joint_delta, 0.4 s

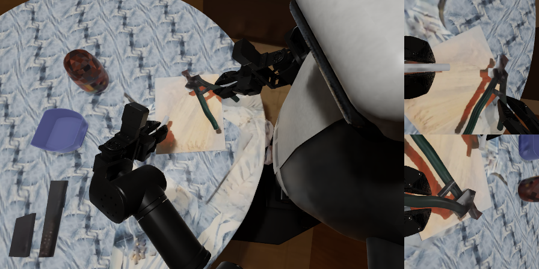R joints 62 -15 3 -151 -24 36 -27, 217 -234 58, 67 -9 -74, -13 -99 0, 21. L joints -35 18 -50 -88 -14 23 -77, 376 -85 62, -25 -62 -75, -93 37 0, 13. Camera 227 126 784, 3 -26 -96, -99 -10 0

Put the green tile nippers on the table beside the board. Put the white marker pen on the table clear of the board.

R501499500497501497500479 L496503496499502502502487
